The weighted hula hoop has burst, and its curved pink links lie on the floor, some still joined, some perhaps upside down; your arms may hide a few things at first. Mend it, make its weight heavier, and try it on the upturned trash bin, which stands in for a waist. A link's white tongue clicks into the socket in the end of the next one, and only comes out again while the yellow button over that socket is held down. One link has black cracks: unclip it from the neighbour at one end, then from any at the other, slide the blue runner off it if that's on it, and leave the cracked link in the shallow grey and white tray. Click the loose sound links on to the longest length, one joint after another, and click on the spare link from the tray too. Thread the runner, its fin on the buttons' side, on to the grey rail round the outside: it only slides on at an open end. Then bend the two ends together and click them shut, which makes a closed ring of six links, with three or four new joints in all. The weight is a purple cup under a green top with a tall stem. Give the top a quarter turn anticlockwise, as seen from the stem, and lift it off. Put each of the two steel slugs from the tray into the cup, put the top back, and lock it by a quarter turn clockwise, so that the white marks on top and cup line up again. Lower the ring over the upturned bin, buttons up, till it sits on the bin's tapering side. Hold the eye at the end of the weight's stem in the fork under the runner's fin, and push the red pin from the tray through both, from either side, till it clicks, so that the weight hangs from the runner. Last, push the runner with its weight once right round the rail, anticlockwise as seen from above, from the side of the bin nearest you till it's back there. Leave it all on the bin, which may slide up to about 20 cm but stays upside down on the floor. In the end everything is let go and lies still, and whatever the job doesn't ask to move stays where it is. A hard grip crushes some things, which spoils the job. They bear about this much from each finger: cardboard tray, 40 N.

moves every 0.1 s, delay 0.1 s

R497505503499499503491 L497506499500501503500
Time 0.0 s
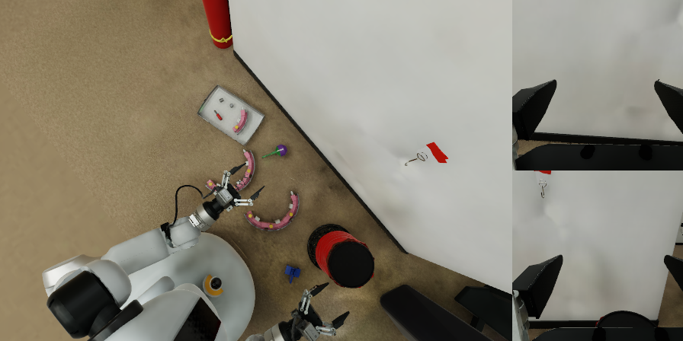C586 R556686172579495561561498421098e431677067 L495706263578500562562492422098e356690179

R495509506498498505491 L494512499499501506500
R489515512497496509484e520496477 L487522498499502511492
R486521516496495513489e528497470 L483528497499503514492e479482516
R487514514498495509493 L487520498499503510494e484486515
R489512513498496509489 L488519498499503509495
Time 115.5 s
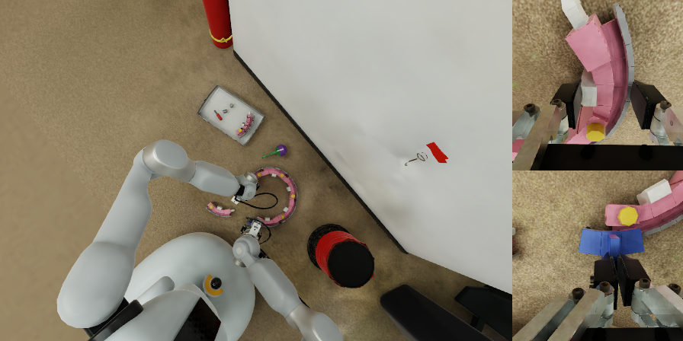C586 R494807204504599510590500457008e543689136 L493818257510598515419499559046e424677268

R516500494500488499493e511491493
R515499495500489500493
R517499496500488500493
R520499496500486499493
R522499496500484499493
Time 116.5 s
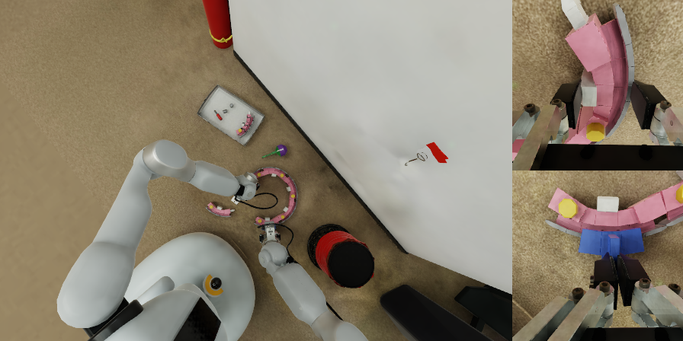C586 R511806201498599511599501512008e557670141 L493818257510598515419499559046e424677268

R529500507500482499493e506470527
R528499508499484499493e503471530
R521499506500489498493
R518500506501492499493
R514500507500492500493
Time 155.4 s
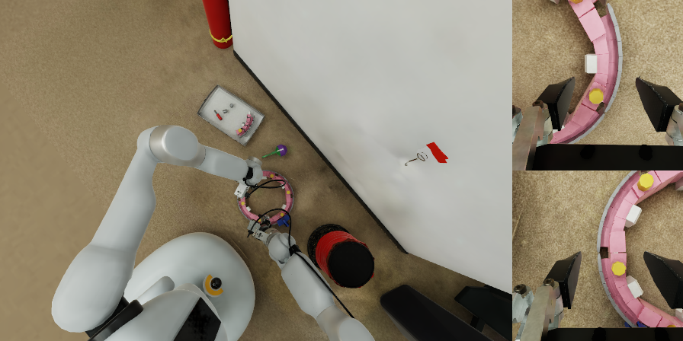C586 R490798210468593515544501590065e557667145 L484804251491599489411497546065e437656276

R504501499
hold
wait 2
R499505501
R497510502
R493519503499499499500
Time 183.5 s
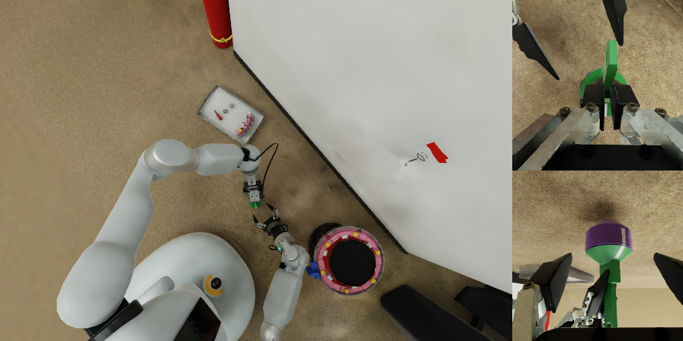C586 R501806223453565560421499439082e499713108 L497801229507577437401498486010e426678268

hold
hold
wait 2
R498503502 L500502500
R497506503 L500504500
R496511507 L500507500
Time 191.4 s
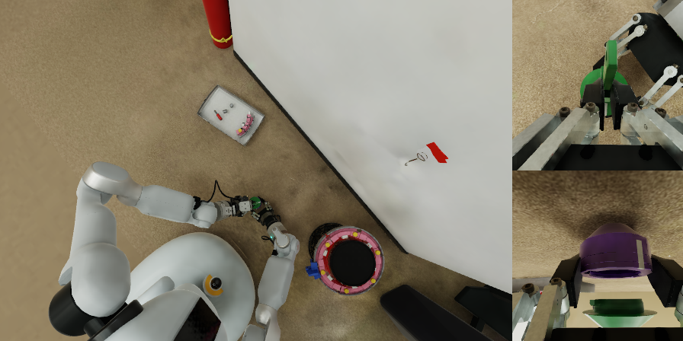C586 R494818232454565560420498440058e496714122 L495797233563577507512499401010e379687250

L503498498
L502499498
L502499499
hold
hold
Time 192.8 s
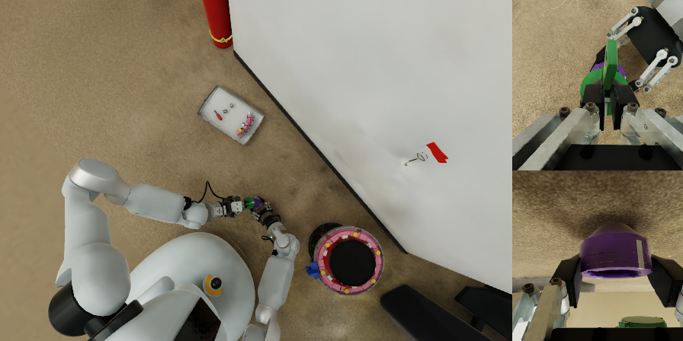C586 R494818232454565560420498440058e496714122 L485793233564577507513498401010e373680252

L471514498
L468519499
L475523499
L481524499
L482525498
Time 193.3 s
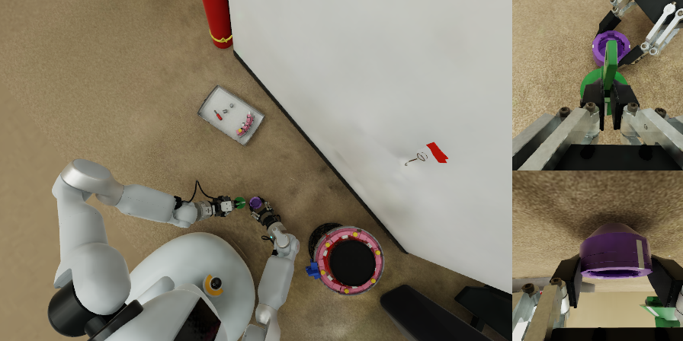C586 R494818232454565560420498440058e496714122 L475800233564576507512498401010e370679251

L487518498
L492515498
L495514498
L495514497
L495512498
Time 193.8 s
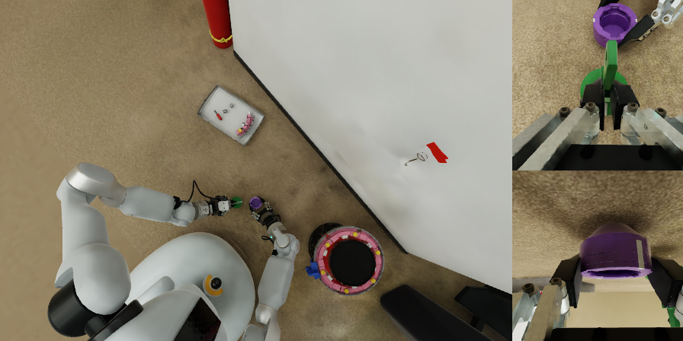C586 R494818232454565560420498440058e496714122 L472808233564576507512498401010e371682249

L496510498
L497507498
L497507497
L498508497
L497509497
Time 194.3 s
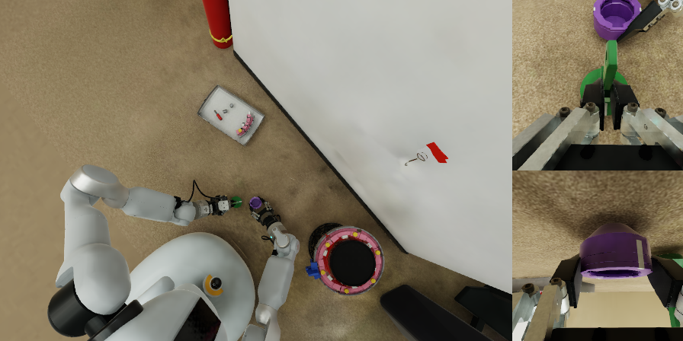C586 R494818232454565560420498440058e496714122 L472811233564577507512498401010e371684248

L497506498e498503495
L497503498
L498502499
L499502499
L498502499
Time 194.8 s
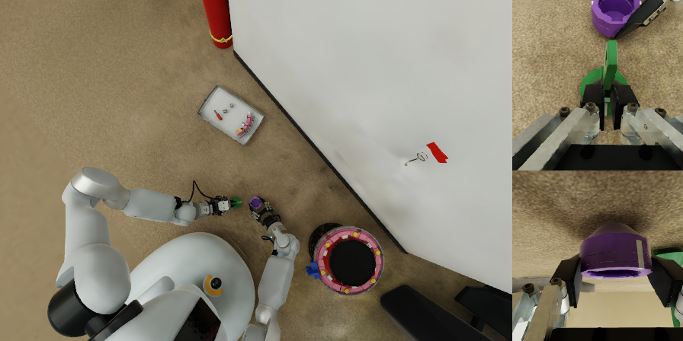C586 R494818232454565560420498440058e496714122 L472812232564577506512498401010e371685246

L498501499
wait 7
L499501500500501500514
L499501500500501500513
L499500501500500500510
L502498501
L502498501
L502499501
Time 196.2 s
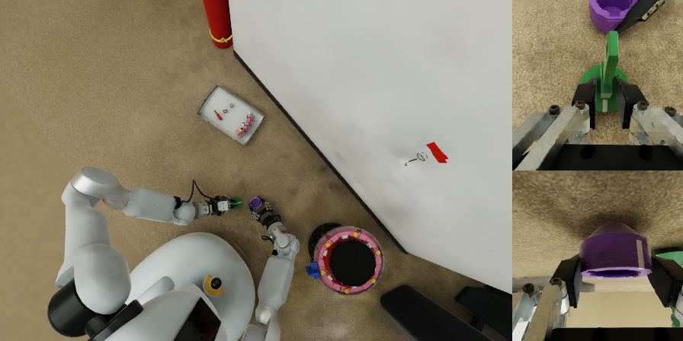C586 R494818232454565560420498440058e496714122 L471813232564577506511498401021e371685247

L502499501
L502499501500500500513
L501499501500500500513
L501499501500500500509
hold
hold
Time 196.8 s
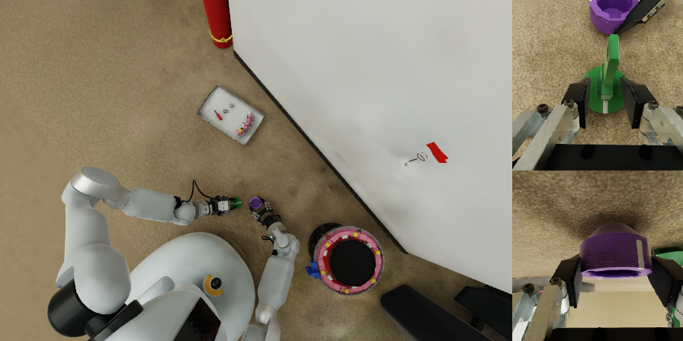C586 R494818232454565560420498440058e496714122 L471813232564577506511498401034e371684247

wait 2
L498497500
L495495499
L485485498
L477475496
L475472503500498501500
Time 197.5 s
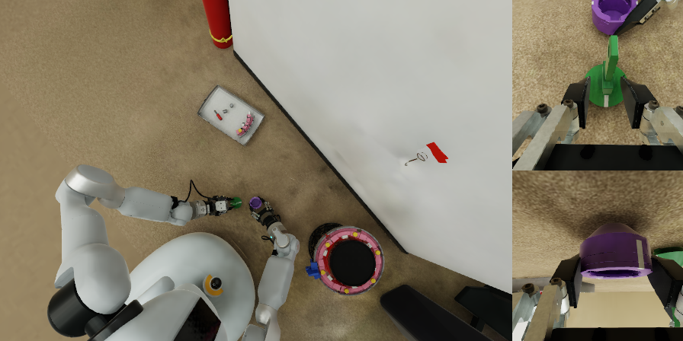C586 R494818232454565560420498440058e496714122 L466807233563577506511499401034e368679249

L477473509499496501500
L486483522499493501500
L494493532499491502500
L500496529500493501500
L501498531500493501500
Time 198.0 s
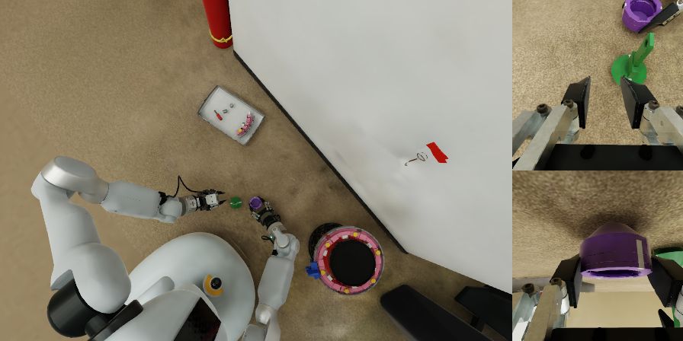C586 R494818232454565560420498440058e496714122 L459800243560579512523498403034e363670253

L501502534499491502500
L502502540500491502500
L502501524500495501500
L501501524500494501500
L500503530500492502500
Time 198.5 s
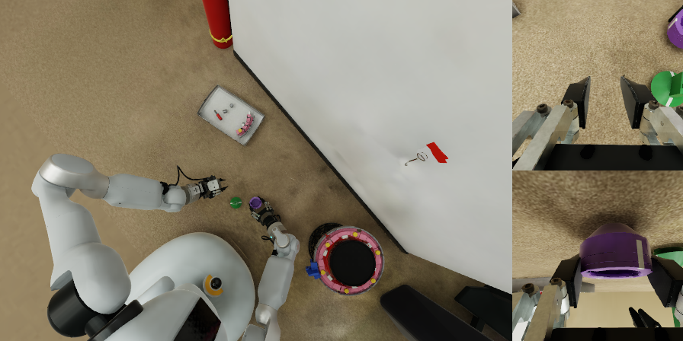C586 R494818232454565560420498440058e496714122 L458801257555581518536496407034e364669254

L502502540501491502500e500504497
L502501524501494501500e499504496
L501502521500494500500
L499504526499492501500
L501502538501490501500
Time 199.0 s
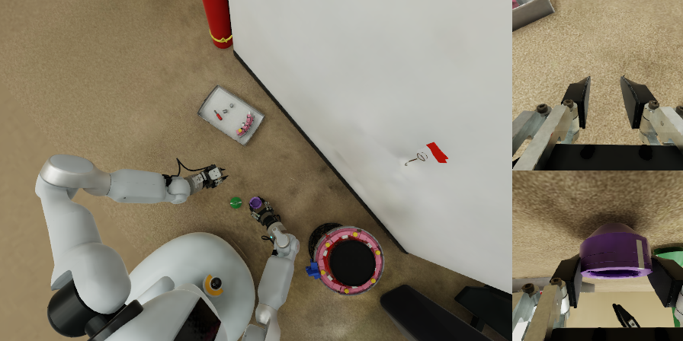C586 R494818232454565560420498440058e496714122 L458802272550583525548497412034e364670254

L503501524501494500500
L502502522500494500500
L501504529500492500500
L503501539501490500500
L501502523501494501500
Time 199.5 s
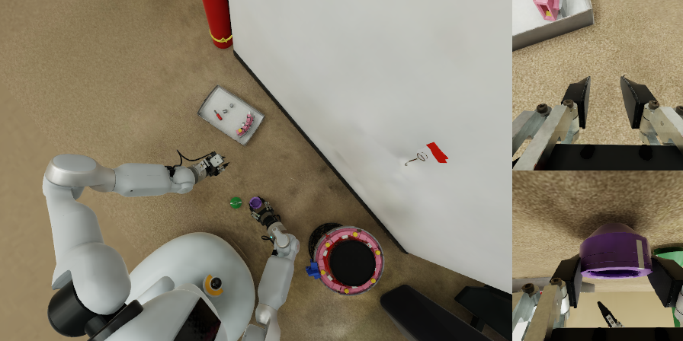C586 R494818232454565560420498440058e496714122 L459802285546583532559498419034e366672254

L501501524501494500500
L501503529500492500500
L502502539502490500500
L502501524502494500500
L500503522501494500500
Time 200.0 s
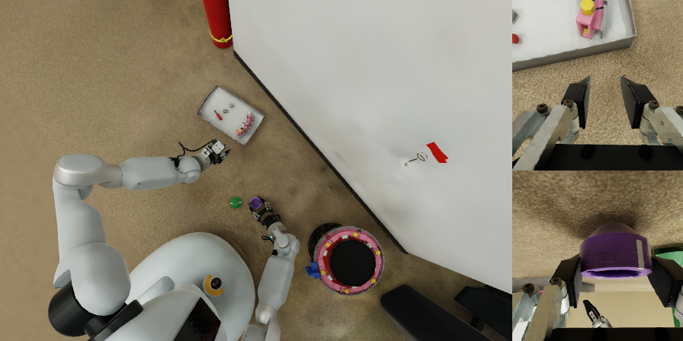C586 R494818232454565560420498440058e496714122 L459803300541582539569500428034e370676254

L500504530501492500500
L501502539502490499500e510514495
L500501524501493499500e505510495
L499502522501493499500
L498505528501492500500
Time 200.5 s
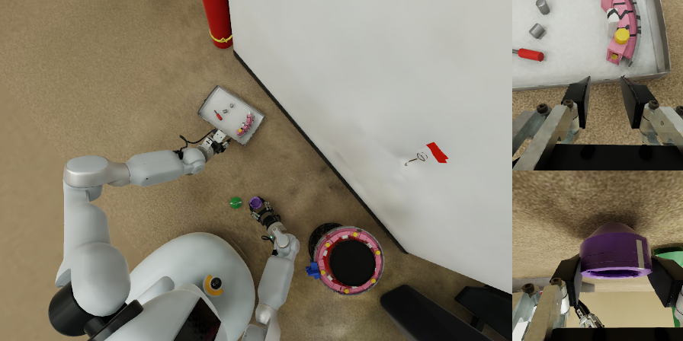C586 R494818232454565560420498440058e496714122 L460804313537581545578500437034e374680253

L500503538502490499500
L500501525501494499500
L499502523501494500500
L500504530502492499500
L501502537503490498500
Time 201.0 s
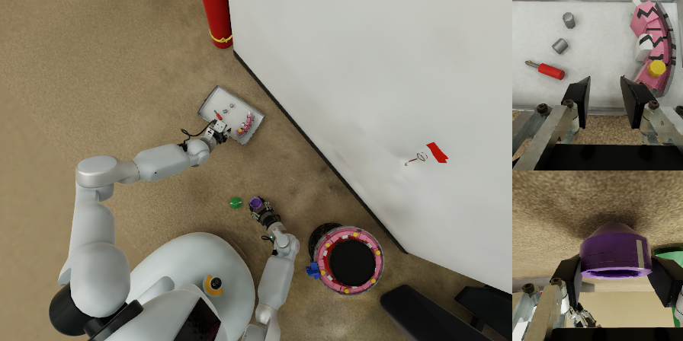C586 R494818232454565560420498440058e496714122 L460805329531579552586500449034e380685253

L499502523501493499500
L499502519501495499500
L500503520502495499500
L500502520502494499500
L500501516501495499500
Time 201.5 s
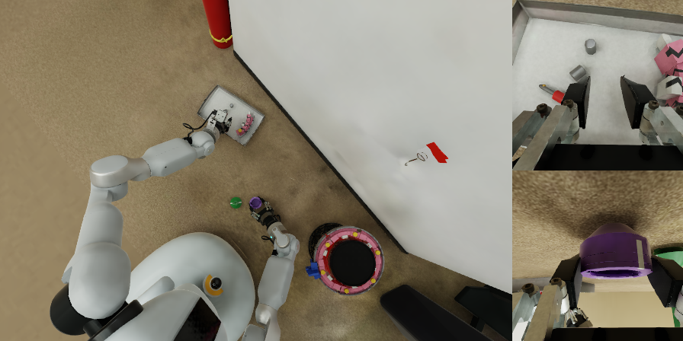C586 R494818232454565560420498440058e496714122 L459806339528577557590499457034e387688253

L500501514501496499500
L500501510
L501501507500498500500
L501501507500498500500
L501501507501498499500
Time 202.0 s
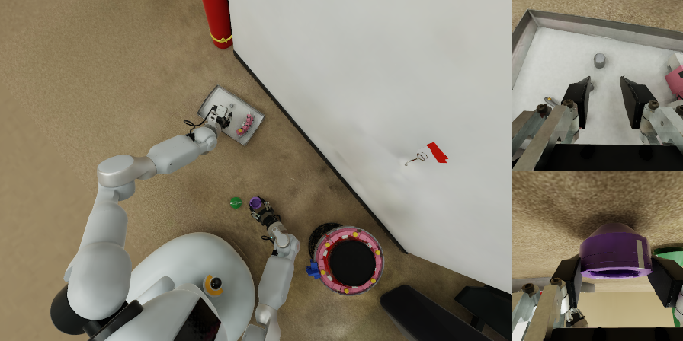C586 R494818232454565560420498440058e496714122 L459806345525576559592499462034e391690253

L500502507501498499500e506506496
L500502507500498500500
L500502503
hold
hold
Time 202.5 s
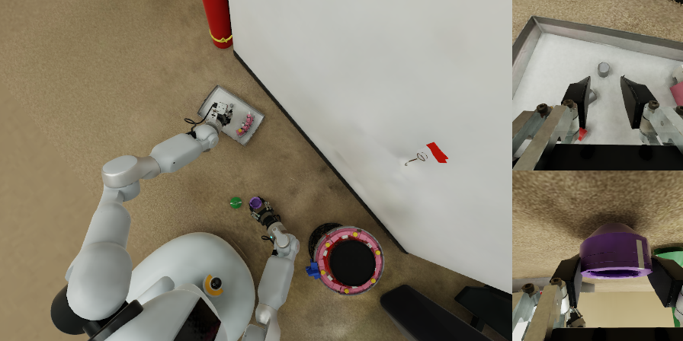C586 R494818232454565560420498440058e496714122 L459806348524576561593499464034e394691253

L501502499
hold
hold
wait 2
L501503503501499499500
L502507507
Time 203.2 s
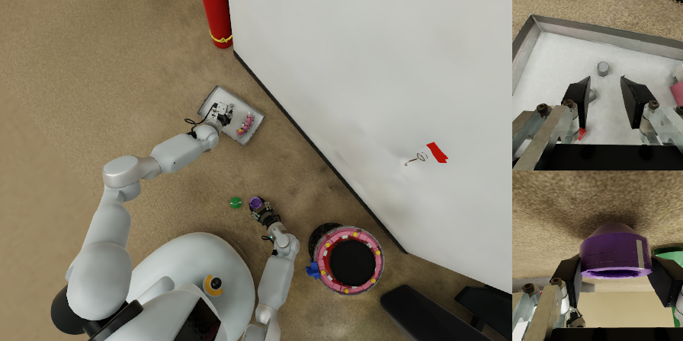C586 R494818232454565560420498440058e496714122 L460806348524576561594499465034e395692253

L503513510
L501515513
L499515512
L497509508
L497506507
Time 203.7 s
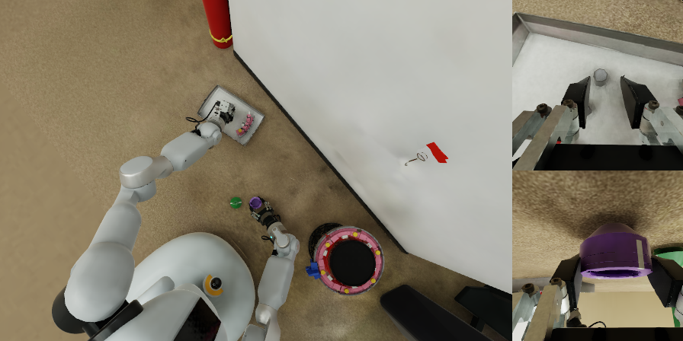C586 R494818232454565560420498440058e496714122 L462812353524575561594498465034e407694253

L499507506
L500507506
L499507505
L499506506
L498504503
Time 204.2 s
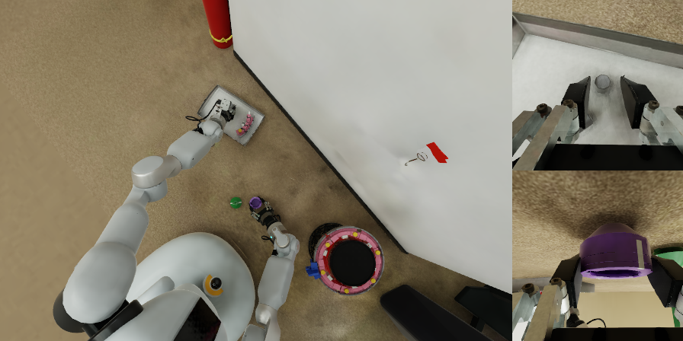C586 R494818232454565560420498440058e496714122 L463815355525575561594498465034e415695253

L498503504500499500488
L498505505500499500488
L499503503501500501469
L497502501501500501475
L496501501500500501484
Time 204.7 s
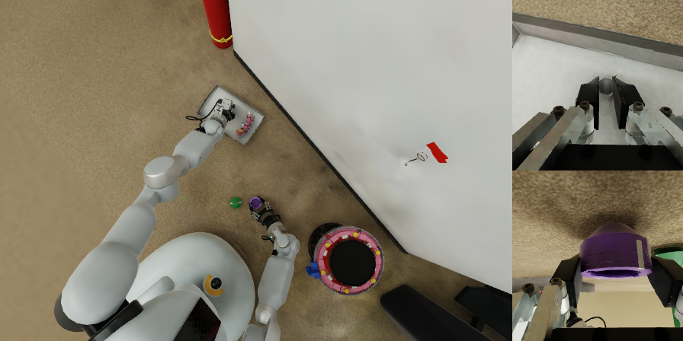C586 R494818232454565560420498440058e496714122 L464817357525575561594497466016e423695252

L497501500500500501484
L497501500500500501484
L497501500
L497501500
L498501500
L498501500
L498500500
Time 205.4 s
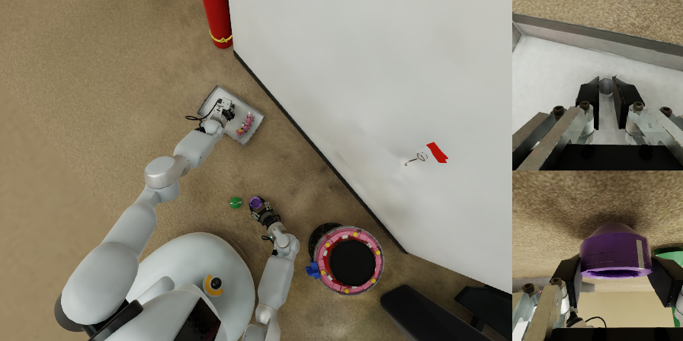C586 R494818232454565560420498440058e496714122 L463817357524575561594498465016e423695252

L498500500
L498501500
hold
hold
hold
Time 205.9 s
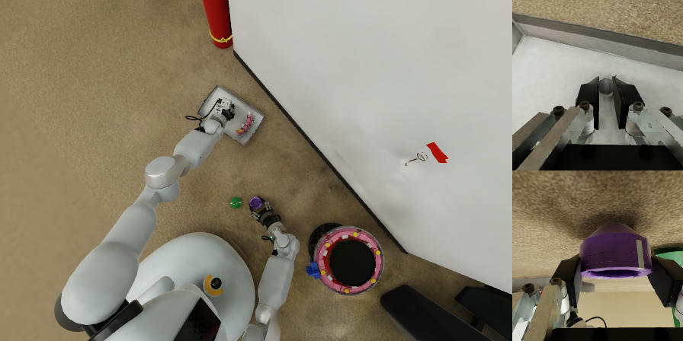C586 R494818232454565560420498440058e496714122 L463817357524575561594498465016e421695253

hold
L499495499
L499490499
L503475498
L508463496
L514463483499506499490
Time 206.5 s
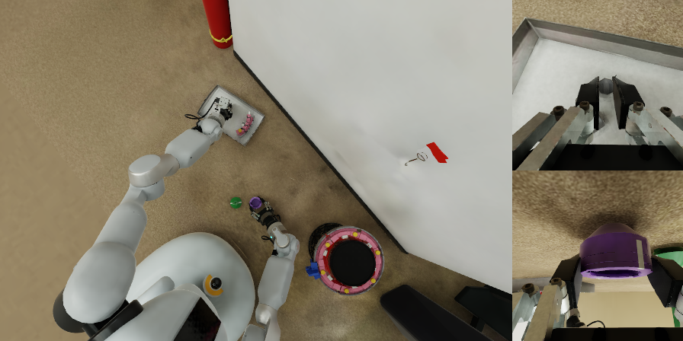C586 R494818232454565560420498440058e496714122 L460809357521576562594500467016e408693254

L517470469497510501490
L517483461496512502490
L516492461497512502490
L512498461497511502490
L508499474498507501490
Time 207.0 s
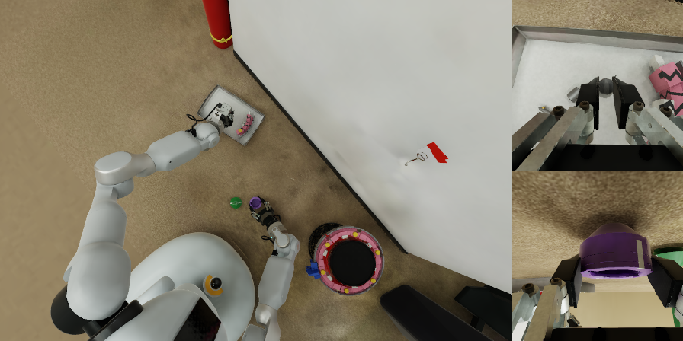C586 R494818232454565560420498440058e496714122 L465802340528580552587502450016e389687255

L506497476499507502490
L507497469498510503490
L508499461497512502490
L508498473498508501490e489499495
L507499473498507501490e490499495
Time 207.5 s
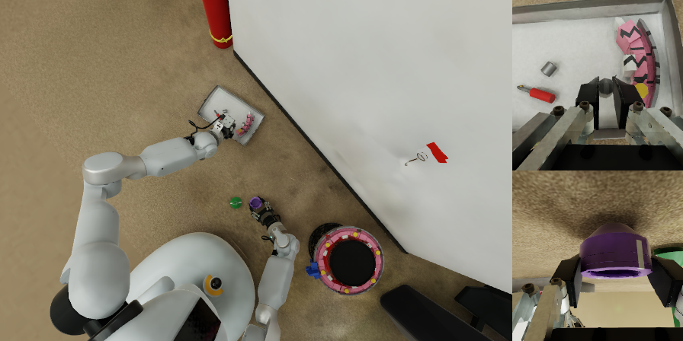C586 R494818232454565560420498440058e496714122 L467802326532583545578504438016e383684255

L510497468498509500490
L509498462497512501490
L506499474498508501490
L507498474499507501490
L507498468499510501490
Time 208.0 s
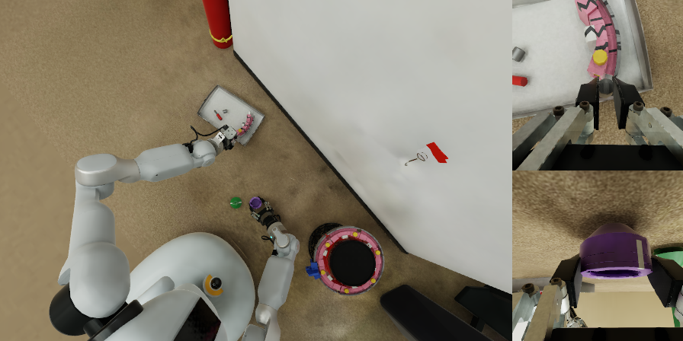C586 R494818232454565560420498440058e496714122 L470802312536585538568503427016e379682254

L507499461498512501490
L505498473498508501490
L506498473498508500490
L508497468499510500490
L507499461498511500490
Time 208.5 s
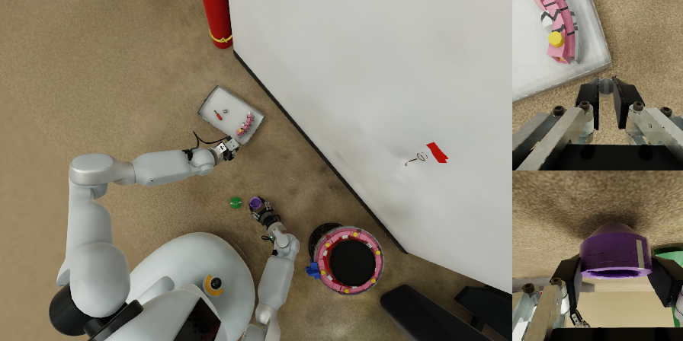C586 R494818232454565560420498440058e496714122 L472802299540587530556503417016e376680255

L507499472498508500490
L505498474499508500490e495500496
L507497468499510499490e494500496
L508498461498511499490
L506498474499508499490
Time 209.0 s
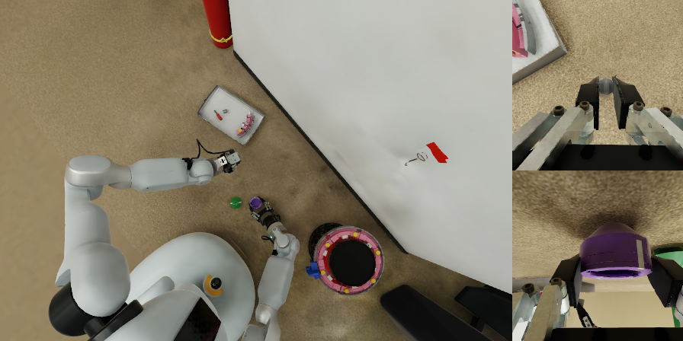C586 R494818232454565560420498440058e496714122 L475802283544588521541501409016e374679254

L506498474499508499490
L508498469499510499490
L511498461498511498490
L508498474499507499490
L512498475499508498490
